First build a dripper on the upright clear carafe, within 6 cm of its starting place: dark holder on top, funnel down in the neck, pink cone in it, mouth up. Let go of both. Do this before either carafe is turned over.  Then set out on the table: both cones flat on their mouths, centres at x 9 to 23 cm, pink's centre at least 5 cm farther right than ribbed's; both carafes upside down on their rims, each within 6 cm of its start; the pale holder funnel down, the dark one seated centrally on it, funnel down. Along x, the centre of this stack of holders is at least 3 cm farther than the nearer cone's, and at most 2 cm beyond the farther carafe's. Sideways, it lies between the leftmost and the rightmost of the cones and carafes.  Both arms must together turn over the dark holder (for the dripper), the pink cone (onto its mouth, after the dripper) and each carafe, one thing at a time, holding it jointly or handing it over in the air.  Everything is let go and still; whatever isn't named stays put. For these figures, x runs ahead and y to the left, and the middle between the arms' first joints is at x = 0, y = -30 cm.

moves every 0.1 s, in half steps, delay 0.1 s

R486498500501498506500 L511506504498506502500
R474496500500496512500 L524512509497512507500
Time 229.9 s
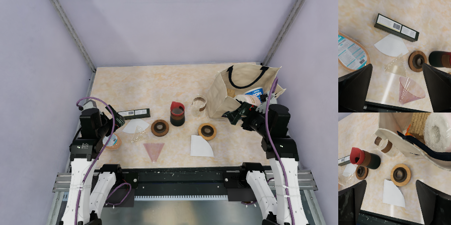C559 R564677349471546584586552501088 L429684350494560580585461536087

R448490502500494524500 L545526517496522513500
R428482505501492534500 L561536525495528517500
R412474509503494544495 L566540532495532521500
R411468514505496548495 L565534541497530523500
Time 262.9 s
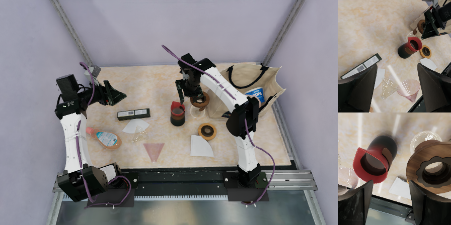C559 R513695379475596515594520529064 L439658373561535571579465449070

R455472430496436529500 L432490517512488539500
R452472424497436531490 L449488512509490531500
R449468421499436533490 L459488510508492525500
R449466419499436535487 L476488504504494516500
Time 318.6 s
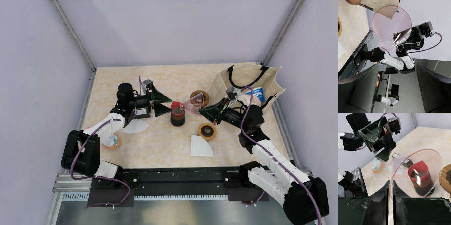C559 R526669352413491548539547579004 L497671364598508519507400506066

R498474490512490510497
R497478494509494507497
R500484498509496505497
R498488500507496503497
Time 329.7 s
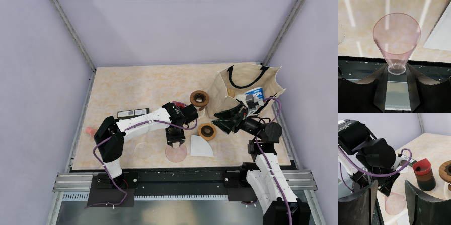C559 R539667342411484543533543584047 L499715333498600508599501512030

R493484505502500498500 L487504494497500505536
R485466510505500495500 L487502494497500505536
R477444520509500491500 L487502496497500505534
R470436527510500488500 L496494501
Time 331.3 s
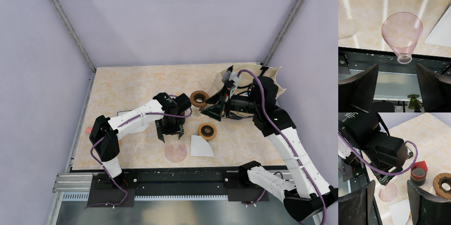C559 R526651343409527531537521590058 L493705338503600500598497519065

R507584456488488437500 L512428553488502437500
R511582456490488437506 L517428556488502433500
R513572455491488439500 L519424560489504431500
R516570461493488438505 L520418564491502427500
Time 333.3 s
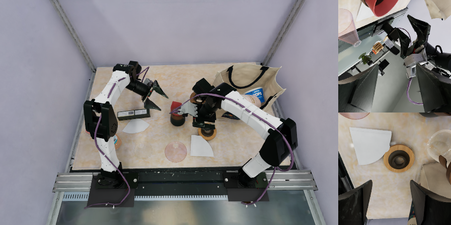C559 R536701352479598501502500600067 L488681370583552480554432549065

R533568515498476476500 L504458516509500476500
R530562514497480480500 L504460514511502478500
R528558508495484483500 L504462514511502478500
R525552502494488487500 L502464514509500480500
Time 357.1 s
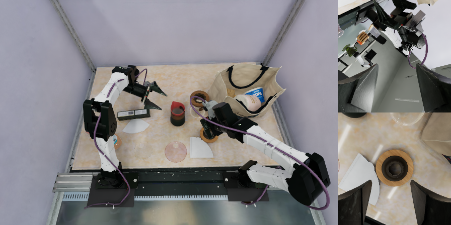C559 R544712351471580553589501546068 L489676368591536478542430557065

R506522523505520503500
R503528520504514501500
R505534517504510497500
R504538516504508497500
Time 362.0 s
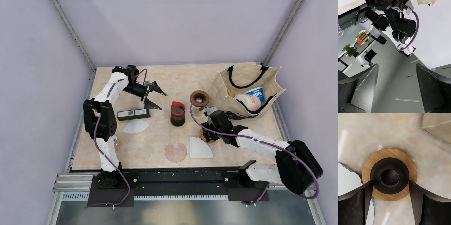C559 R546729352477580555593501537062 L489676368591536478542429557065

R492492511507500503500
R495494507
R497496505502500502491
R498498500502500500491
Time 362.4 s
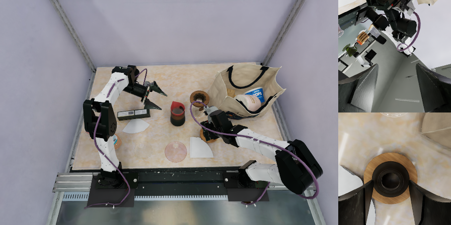C559 R545728354476579557593501537061 L489676368591536478542429557065

R500500498500500500493
hold
hold
hold
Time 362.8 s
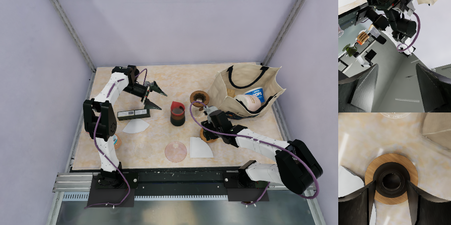C559 R544728354476578557593501538053 L489676368591536478542429557065

R502500500500500500460
R502500500500500500460
R502502498500500500460
R504502497498500498460
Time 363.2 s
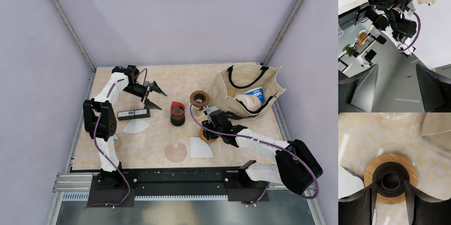C559 R544728354476578558593501538046 L489676368591536478542429557065

R504502497498500498460
R501502496
R501502496
R501502496
R502502498
R502502498
R502502498
R502502498
R502502498
R502502498
hold
R502502498
R502502498
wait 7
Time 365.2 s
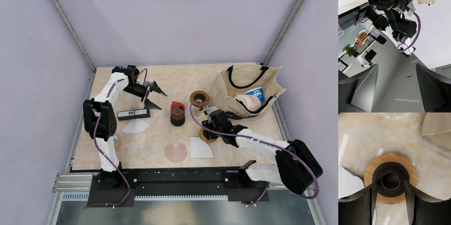C559 R544728354476578558593501538046 L489676368591536478542429557065

R502502498500500500514
R502502498500500500511
R502502498500500500510
R497496507
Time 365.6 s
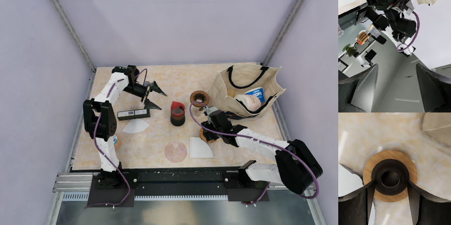C559 R545729353477580556593500538056 L489676368591536478542429557065

R495494509505500503500
R495494509505500503500
R495482507
R493470507
R493454507
R491436509505500503500
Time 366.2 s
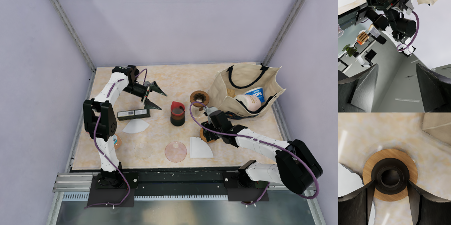C559 R546729352478581554593500537056 L489676368591536478542429557065

R486444516509500505500
R486462516509500507500
R489490510507500505500
R491502509505500503500
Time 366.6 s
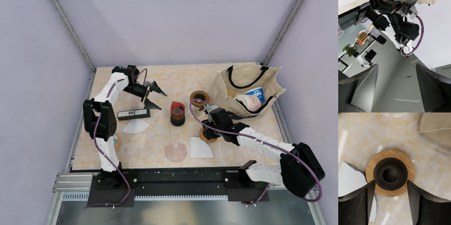C559 R545725353477580555593500538056 L489676368591536478542429557065

R491508509505500503500
R491510509505500503500
R493512507507500505500
R491510509507500505500
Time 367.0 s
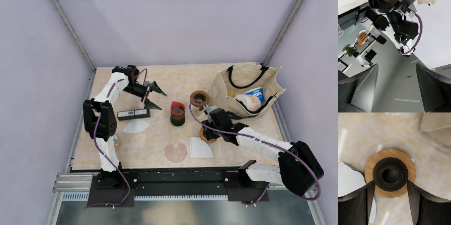C559 R545727352478581554593500538056 L489676368591536478542429557065

R490508512509500505500
R488504514509500505500
R490498514509500505500
R490494512509500505500
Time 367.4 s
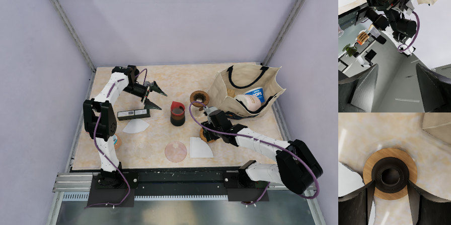C559 R545729352478581555593500538056 L489676368591536478542429557065

R492492511507500505500
R492494511507500505500
R491494509507500505500
R493494509507500505500
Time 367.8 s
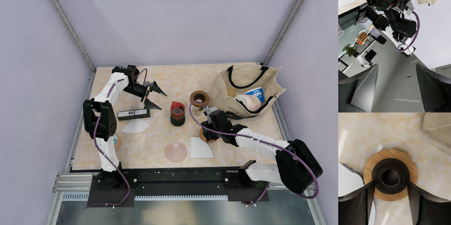C559 R545729353477580555593500538056 L489676368591536478542429557065

R495496505
R497496505
R496496503
R498496500
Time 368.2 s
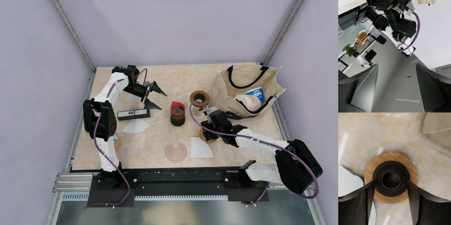C559 R544728354476579557593501538056 L489676368591536478542429557065

hold
hold
hold
R500498500
R500498500
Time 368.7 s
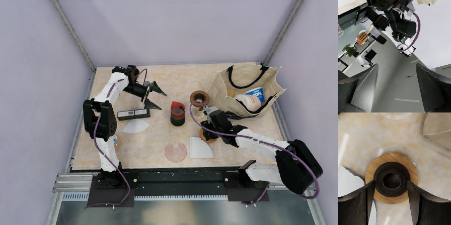C559 R544728354475578558593501538056 L489676368591536478542429557065

hold
hold
hold
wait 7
R498496502
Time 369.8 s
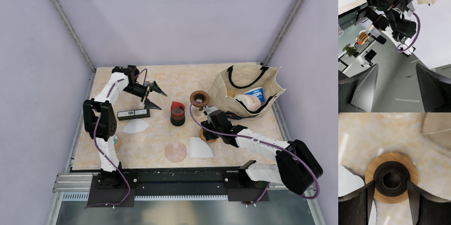C559 R544728353476578557593501538056 L489676368591536478542429557065

R498496502
R498496502
R497496505
R497496505
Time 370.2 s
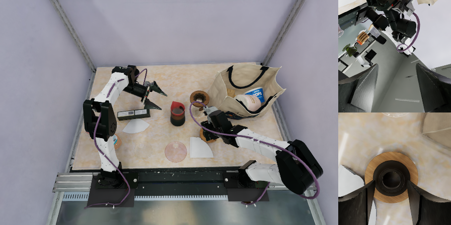C559 R544728353476579557593501538056 L489676368591536478542429557065

R497496505502500502495
R497496505502500502495
R497496505
R497496505
R497496505
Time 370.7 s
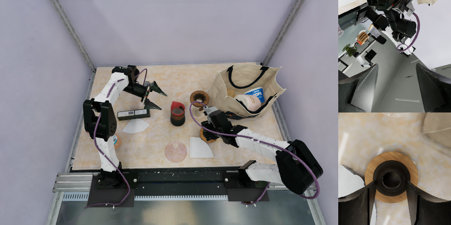C559 R544728354476578557593501538051 L489676368591536478542429557065

R497496505
R497496505
R497496505
R499496504
R499496504
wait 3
R500500500500500500460
R500500500500500500460
R500500498500498500460
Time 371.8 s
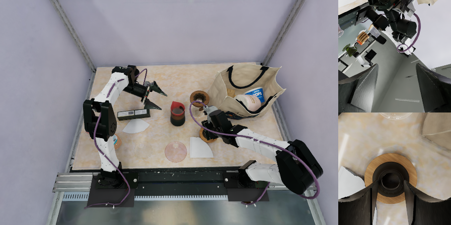C559 R544728354476578558593501538045 L489676368591536478542429557065

R500500498500498500460
R500500498500498500460
hold
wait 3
R500500498500500500514 L500498500496498501500
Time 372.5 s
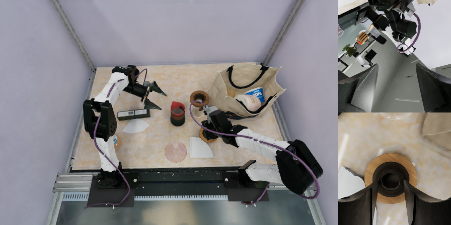C559 R544728354476578558593501538045 L489676368591536478542429557065

R500502498500500500514 L502496498490496502500
R500500498500500500513 L501490496478492503500
R502500498 L503484493468488505500
R502494498 L503480491460484504494
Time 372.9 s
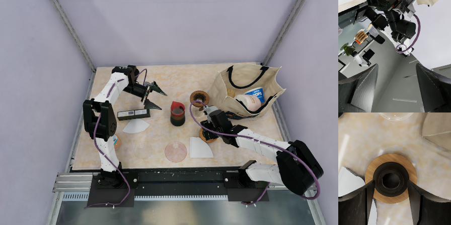C559 R544727354475577558593501538057 L489676368591536478541433562065

R502486498 L502478490454482505494
R502472498 L503476491450482506491
R501462496495496497500 L505474493450482504495
R503462491495490493500 L505474493450482504494
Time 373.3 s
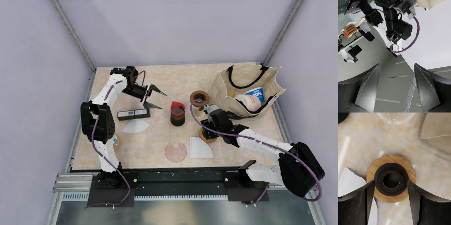C559 R543723355474576560593502538057 L489673366591536478538448576056

R506472487490482489500 L505476491448482502500
R511490478487472484500 L505476493454484501500
R512502474485464480500 L505478495460486500500
R512506474484456478500 L504484497467488499500
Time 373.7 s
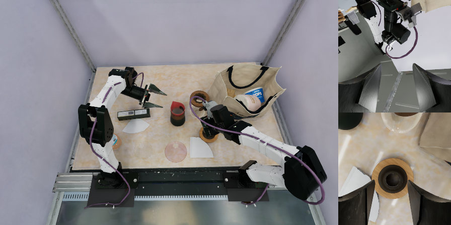C559 R542718355471576558589500545057 L489671365591534479534463587053

R514508476484454476500 L504488497473492498500
R513508478484452476500 L504490499479494497500
R511512476484450476500 L504492499485496496500
R512516474482448476500 L504494499489498496500
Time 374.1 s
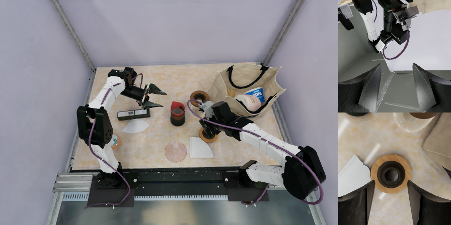C559 R543716354466581548576494564057 L489670365592533479531473591053

R512516472482446476500 L504494497491498495500
R512514472482446474500 L502494498493498495500
R512512470482444474500 L502496498493500497500
R512512470482444474500 L502496498
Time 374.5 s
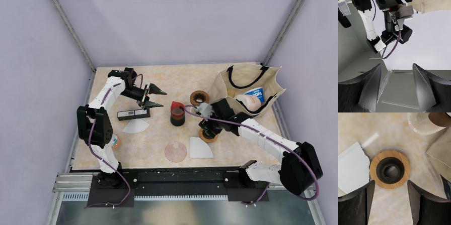C559 R543715352464586537558490581057 L490670365593532479529475592053

R513512468480444475500
R513512466480444475500
R515512465478444475500
R515512463478444475495
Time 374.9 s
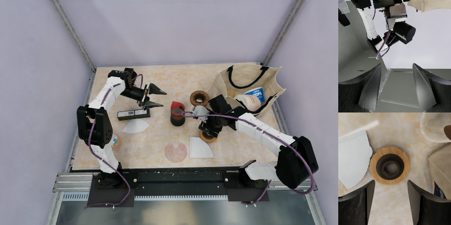C559 R543715352465590526538488592057 L490669364593531479529475592053

R514512461478442475495
R514512459478442475500
R514510459476442475500
R512510458476444477500
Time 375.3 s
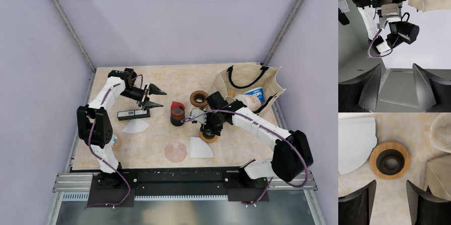C559 R544714351471595514510489599053 L489669364593531478529476593053

R512512458476444477500 L501500504
R514518457477452479500
R514522459479456479500 L500504502
R515528463479468483500 L500506502
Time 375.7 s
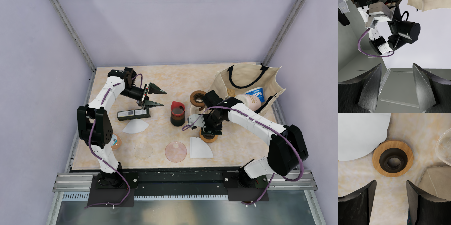C559 R544714349476597504487493599053 L490668364593531479529475592053

R513530466482476487500 L500506502
R514528472484484488500 L500506502
R514530472484490490500 L500506502
R516534471484492490500 L500504502
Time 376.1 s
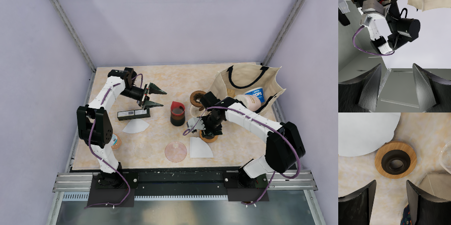C559 R544716349478598501478494597053 L490669364593531479529475592053

R516536471484494490500
R516536469484496490500
R517538467484496490500
R519536467484498490500
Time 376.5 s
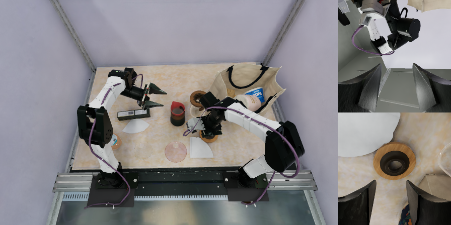C559 R544716349478598501477494597053 L490669365593531479529476592053

R519534467484498490500
R517530467484498490500
R517528467484498490500
R519528467482498489500
